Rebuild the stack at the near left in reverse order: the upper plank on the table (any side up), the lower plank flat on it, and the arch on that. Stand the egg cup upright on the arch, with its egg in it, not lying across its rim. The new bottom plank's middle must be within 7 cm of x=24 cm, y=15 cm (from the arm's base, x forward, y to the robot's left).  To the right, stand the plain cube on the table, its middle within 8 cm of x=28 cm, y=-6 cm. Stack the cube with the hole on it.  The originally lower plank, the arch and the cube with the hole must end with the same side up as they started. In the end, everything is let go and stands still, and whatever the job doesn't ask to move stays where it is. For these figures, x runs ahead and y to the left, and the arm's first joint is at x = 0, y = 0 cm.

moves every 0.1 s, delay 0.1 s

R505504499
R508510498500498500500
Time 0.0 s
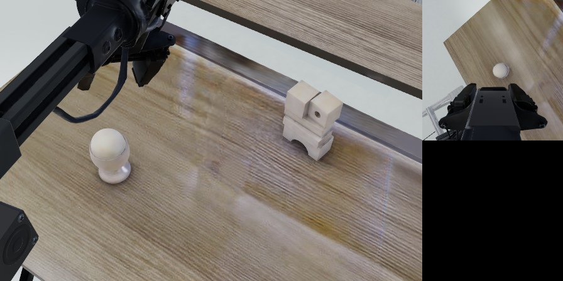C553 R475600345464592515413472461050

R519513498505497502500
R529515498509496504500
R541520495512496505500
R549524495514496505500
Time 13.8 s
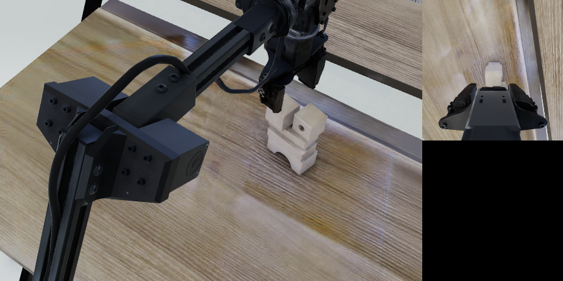C553 R524620358501600501426501433050

R495511503
R495505503
R494505502498498501500
R495504502
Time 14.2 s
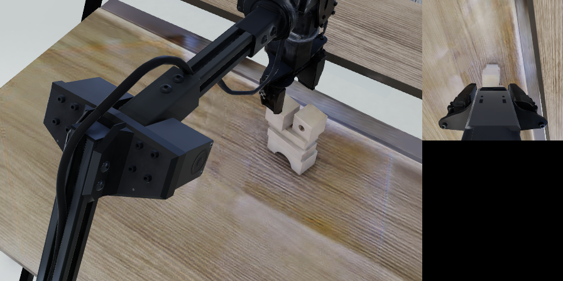C553 R524621358502600502426502433050

R495505502
R495505502
R496503502
R497501501
hold
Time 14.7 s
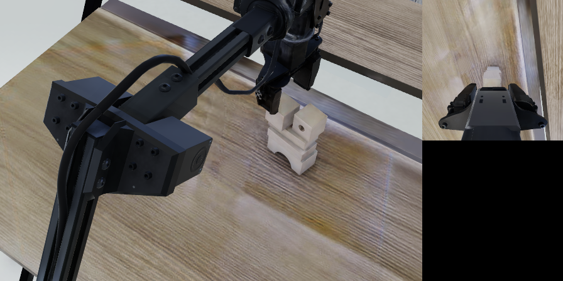C553 R523622359501600501427501432050

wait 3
R500504500500503500500
R499508500500506500500
R499516499499504501500
R499522498
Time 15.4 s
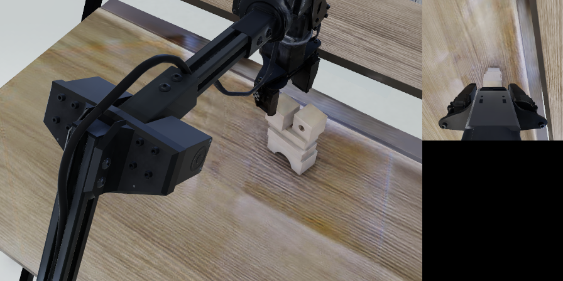C553 R523626359501600501425501434050

R499518499
R499512499
R500506499500501500460
R499502500500501500460
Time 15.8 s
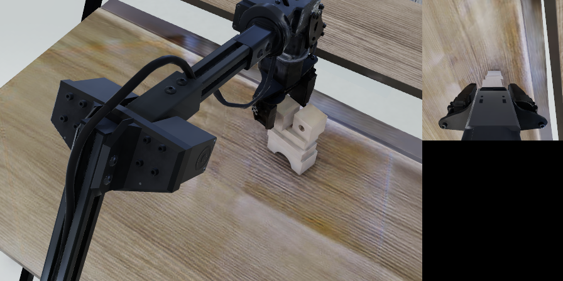C553 R523630359501600500425500434036

R499501500500501500464
R500501500500501500472
R500501500500501500472
R500500500500501500472
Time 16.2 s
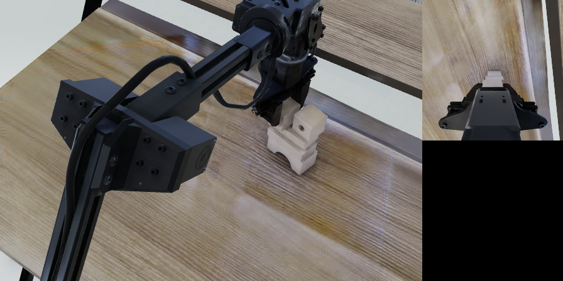C553 R523630359501600500424500434029

R500490502
R500479504502500499490
R501467501502502499490
R504456498502505499490
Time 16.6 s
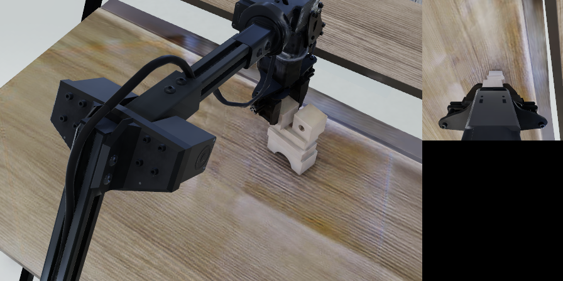C553 R522628358499600497424497435029

R500459479502511498490
R495468459502515498490
R491490445501516500490
R494508440501518499490
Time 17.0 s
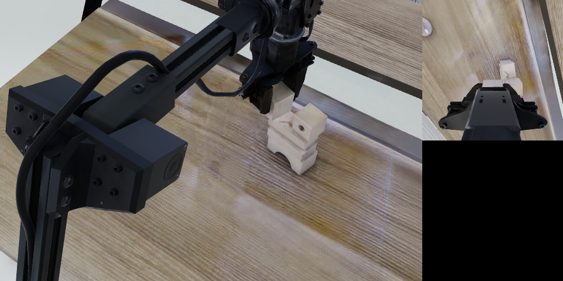C553 R518618344500600499413500450029

R493521440500518499490
R492526443501518500490
R493531453501516500490
R495535461501516500490
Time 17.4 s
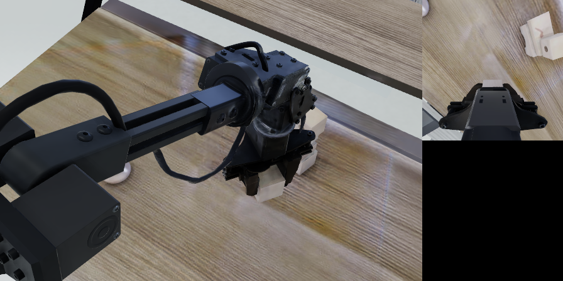C553 R515631324500600500405500470029

R497535476500512501490
R499533486499509501490
R501523494499506501490
R500517495498503502490
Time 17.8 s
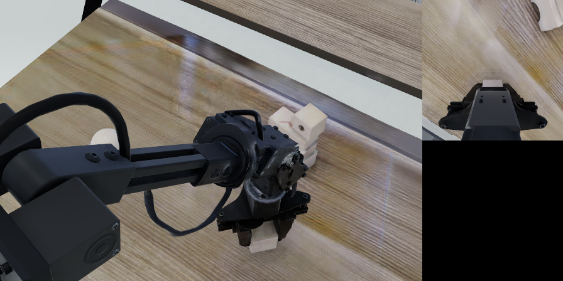C553 R514641320501600500402500478029

R502508497
R502502497
R502500497
R502500497
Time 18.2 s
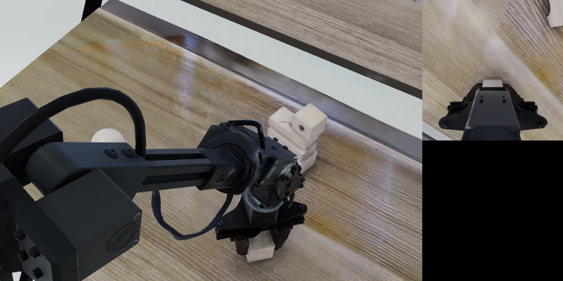C553 R514643320500600499402500479029

R502499498
R501500498
R501500498
hold
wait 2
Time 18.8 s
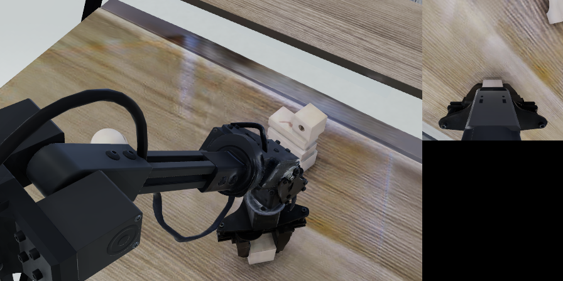C553 R515643319500600499402500480029

hold
R501503499500499500490
R502507499500498499490
R502507499
R500507499
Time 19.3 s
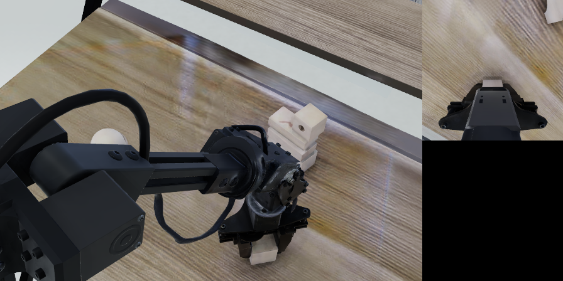C553 R515645319501600500402501481029

R500504499500499501514
R500502499500499500513
R500501499500500500511
hold
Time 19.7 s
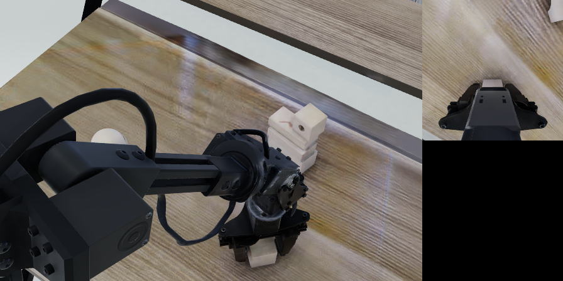C553 R515645319501600500402501480041

hold
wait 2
R503492502500499500510
R505483504501499499509
R505471506502505499505
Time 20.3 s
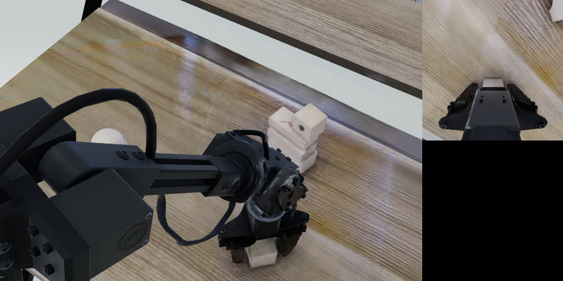C553 R514645318499600498402498480049

R506461507502511498500
R511459521502521498500
R514462532501527499500
R518468540500527498500
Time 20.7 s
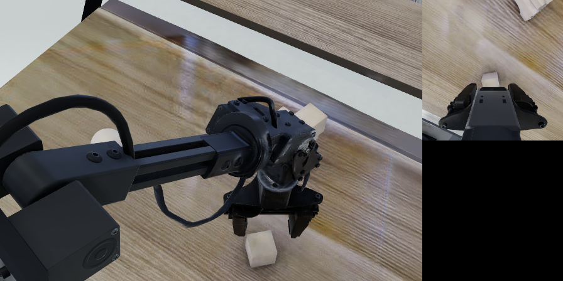C553 R519629324500600500401500511050

R519473542498526497500
R519480544498526498500
R519482546499526499500
R518487546499525499500
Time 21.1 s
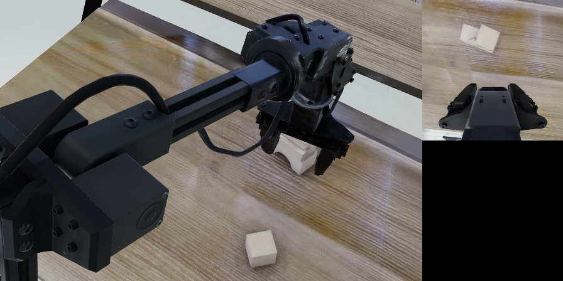C553 R526619340500600501416499554050

R518492546499525498500
R512506534499517498500
R507518523500508498500
R502519510498503499500
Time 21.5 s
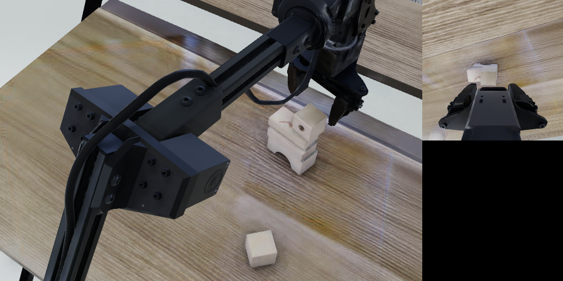C553 R531620353499600500434499575050

R498515503
R497507502
R496502502
R497500503
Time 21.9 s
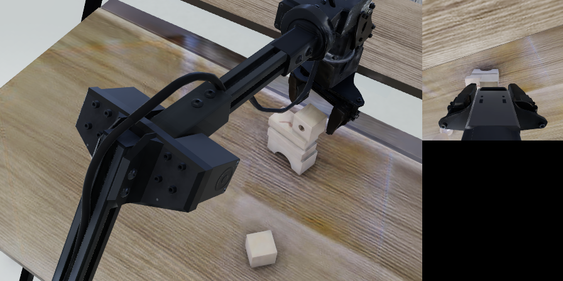C553 R532624354500600501435500576050

R497499503
R497500502
R497499502
R498499502
hold
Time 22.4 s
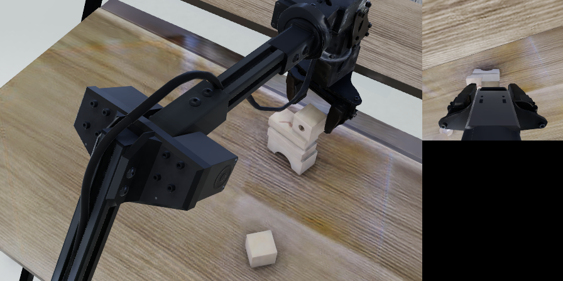C553 R531624355501600500434501575050

hold
hold
R499504500
R497508501499499501500
R497514501
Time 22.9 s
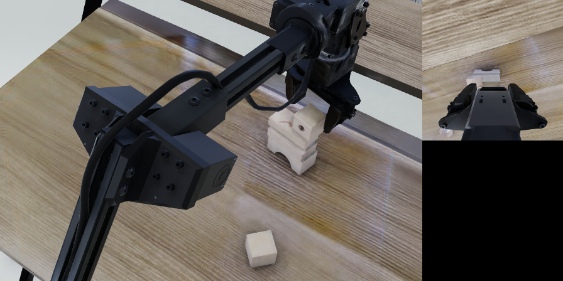C553 R531625355501600500434501575050

R498518501
R499517500
R499513499
R499507499500500500460
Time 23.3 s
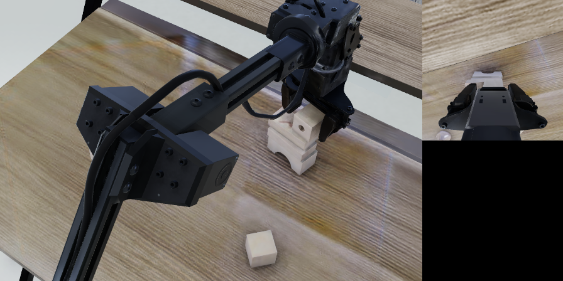C553 R531630355501600500434501575050

R499503500500500500460
R499502500500500500465
R500501500500499500472
R500500500500500500472
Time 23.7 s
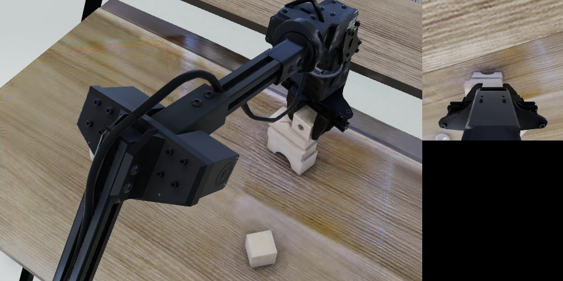C553 R531631355501600500434501575029

R499501500500500500472
R501490501
R501478503501499499490
R495479488502488500490
R491481474503476501490
R485485462503472501490
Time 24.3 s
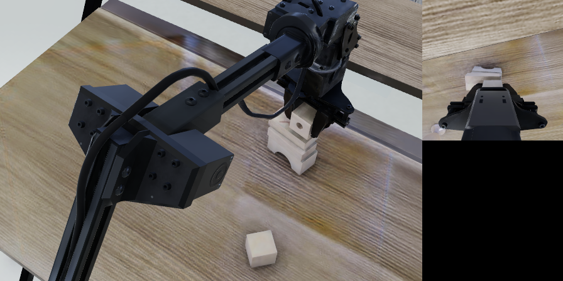C553 R527626351500600498420501560029

R484491457502471500490
R483496454502471500490
R483499455503471500490
R482503456502471500490
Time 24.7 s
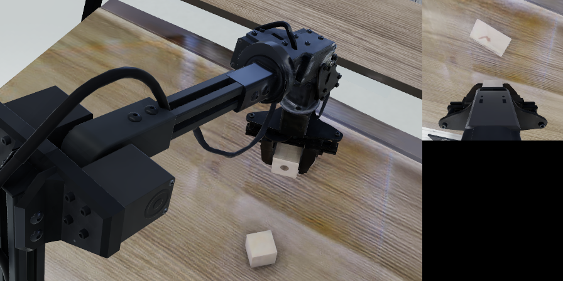C553 R520627333501600499401501515029

R483507457502472500490
R488514468502479501490
R493519478502486501490
R497518489501494501490
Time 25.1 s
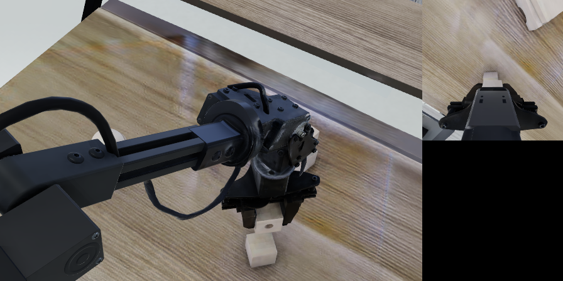C553 R515633320501600500402501478029

R499515494
R501509498
R500503498
R501501498
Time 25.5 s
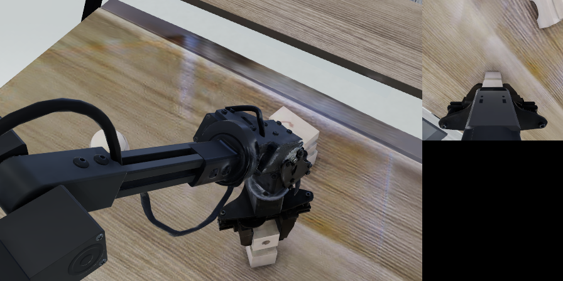C553 R515636319501600500403501477029

hold
hold
hold
hold
hold
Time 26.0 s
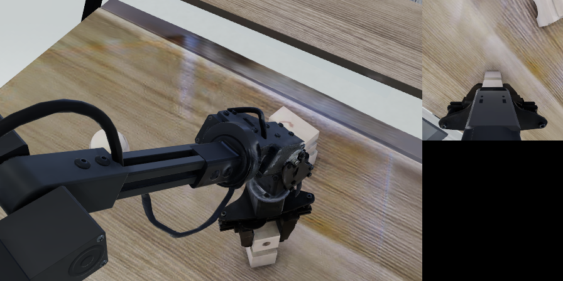C553 R515636319501600501402501478029

hold
hold
R500504500499502501490
R500508499499503501490
R501508499
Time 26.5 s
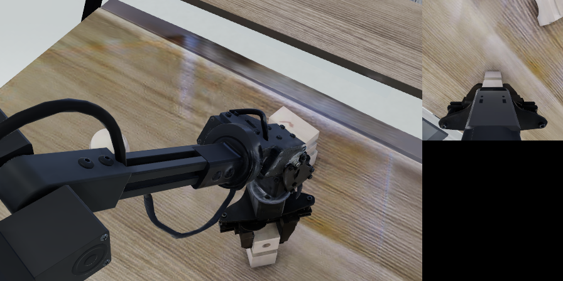C553 R515638319500600500402500479029

R500506500
R500503500500501500514
R500501500500501500513
R500501500500501500511
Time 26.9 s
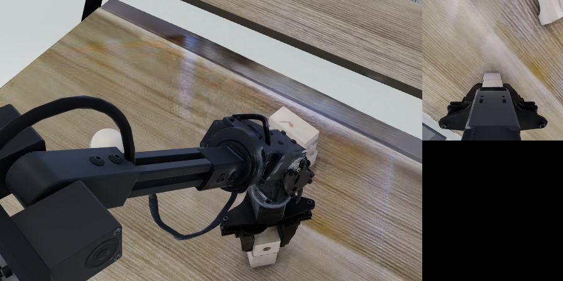C553 R515639319500600500402500479040

hold
hold
hold
hold
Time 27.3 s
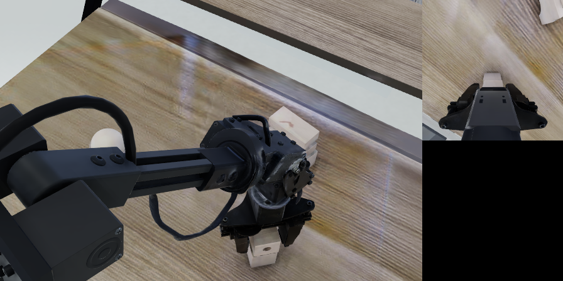C553 R515639319500600500402500479041

R502490502501501499510
R504481504501500499510
R504466507501494498505
R505455509501488497500
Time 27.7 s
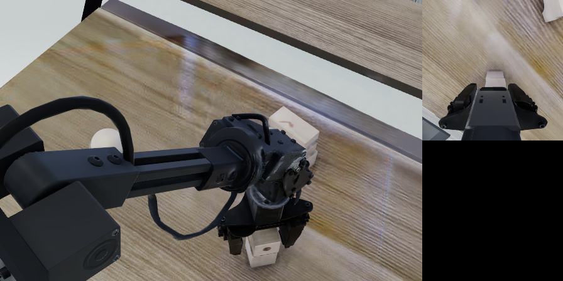C553 R515635318497600498402497480050

R512458529501481497500
R517467547501477498500
R520482560501475499500
R518497563499475500500
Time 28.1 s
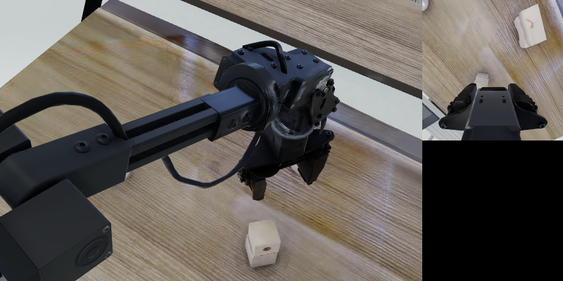C553 R522620336500600502413500451050

R517507561499477499500
R515513557499477499500
R510521541499483499500
R506527527500489498500
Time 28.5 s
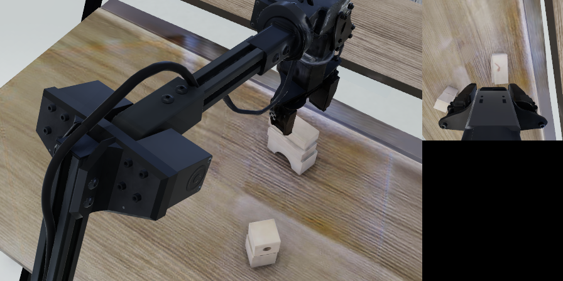C553 R528624354499600502426501432050

R500524512499494499500
R498517503498497500500
R498507500498498499500
R498501502499497499500
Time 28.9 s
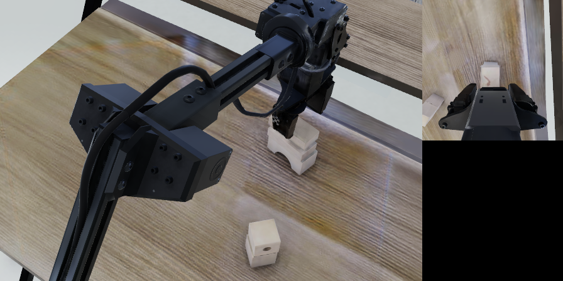C553 R528631357499600501429500430050

R498499502
R498500502
R497500502
R497499502
R498499502
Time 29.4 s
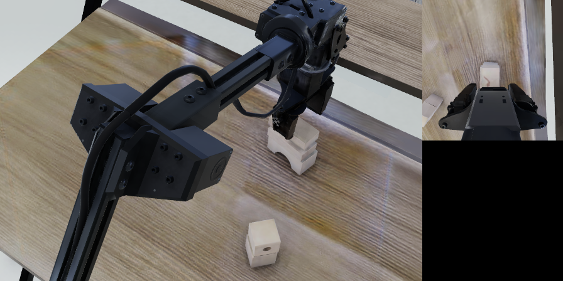C553 R528631357499600500430500429050

hold
hold
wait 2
R499503499501500499500
R499506498502499498500
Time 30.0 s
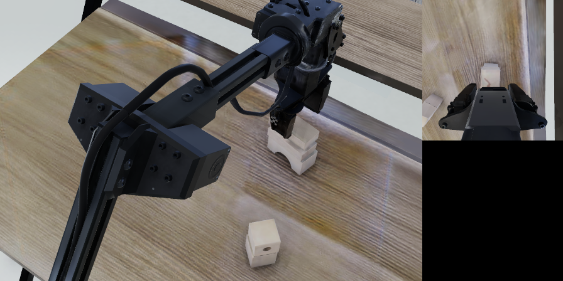C553 R528631357500600501430501428050

R497511497500499500500
R498515498
R499509499499500501460
R498503499499500501460
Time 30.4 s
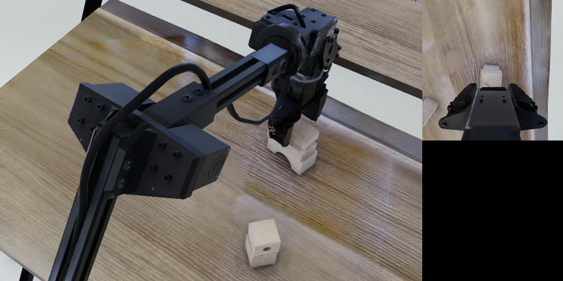C553 R527635357501600501431501427032

R499502499499500500465
R499501500500500500473
R499501499500500501473
R499501499500500501473
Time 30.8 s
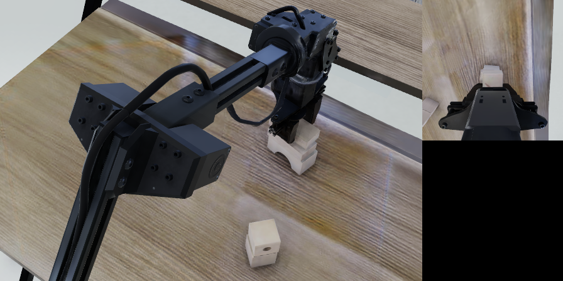C553 R528635357501600501432501427029

R500490501
R501480502501500499490
R488475496501503499490
R476474489500505500490
R461471483502505499490
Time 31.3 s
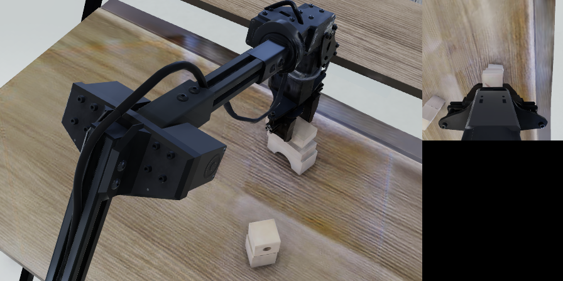C553 R523630354500600499429499429028

R451476480502505498490
R445479478502505498490
R443481478503504499490
R443483477502504499490
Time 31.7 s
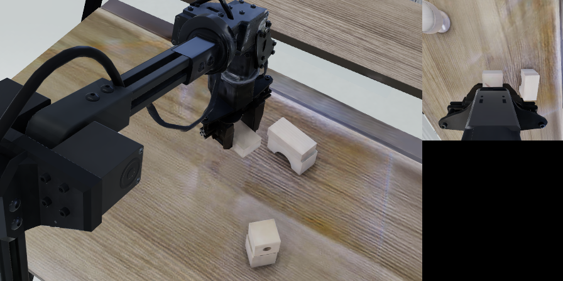C553 R499624342499600498422498437028

R443483476502504498490
R443486476502503498490
R443489476502503499490
R447506478502503499490
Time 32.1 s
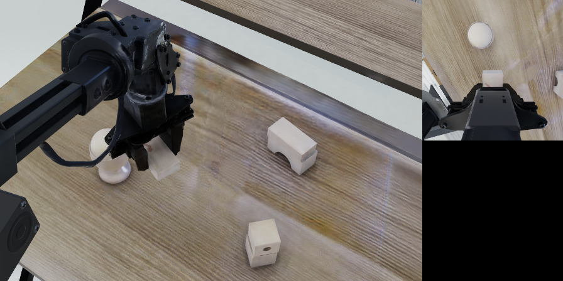C553 R480620333499600498417498444028

R451522480503502499490
R465539484500502500490
R479547489499502500490
R489542493498503500490
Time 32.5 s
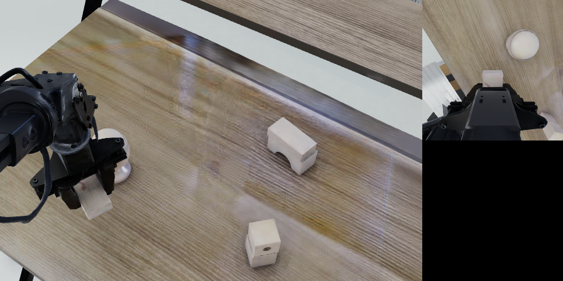C553 R465633328500600503414502448028

R493537494497503501490
R496524498
R498515498
R499507499
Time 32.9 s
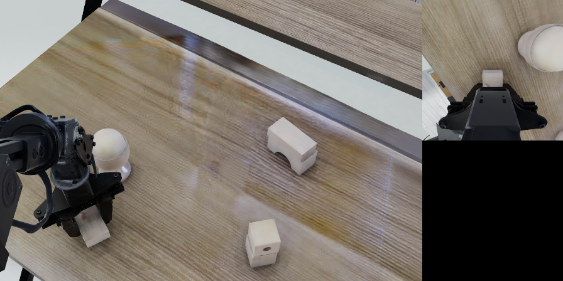C553 R464644327501600500414501449028

R500503499
hold
hold
R499503500
R498507500501500500490
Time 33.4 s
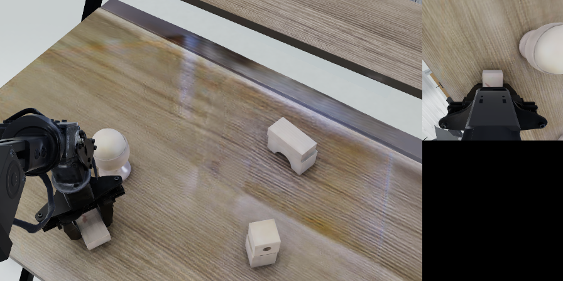C553 R464645327501600500414501449028

R499508500
R499507499
R499504499500500500514
R499502499500500500514
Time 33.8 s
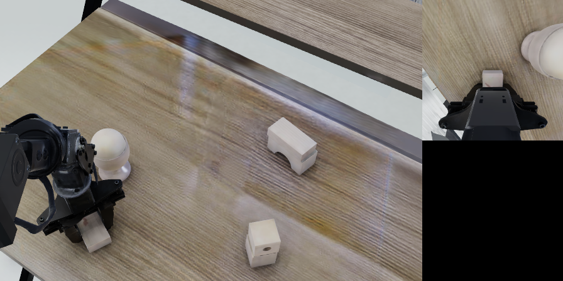C553 R464647327501600501414501448029

R500501499499500500511
hold
hold
hold
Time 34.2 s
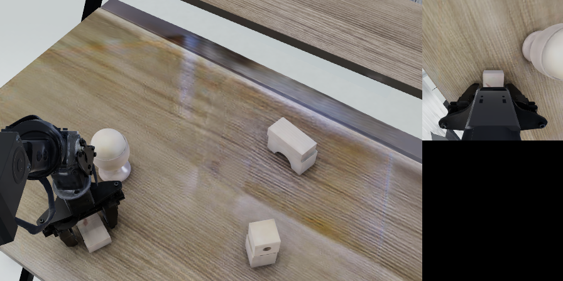C553 R464648326501600501414501448040

hold
R500492503501501500510
R500484506502501500510
R503472506502499501506
R506461508503498502500
R521457515504498501500
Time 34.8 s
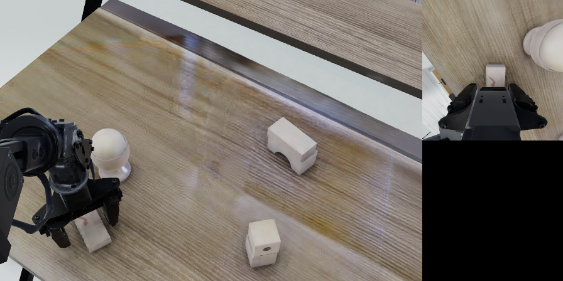C553 R464638326500600497416498445050

R534456520505498500500
R548469523504499500500
R556482525502499500500
R560491525501500500500
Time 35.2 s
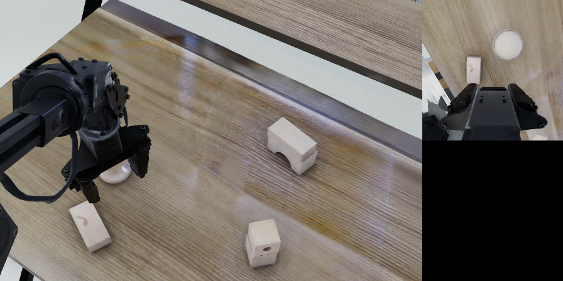C553 R479627335500600501420501440050

R561498523500500501500
R561498523500500501500
R560499523500500501500
R561500523501499501500
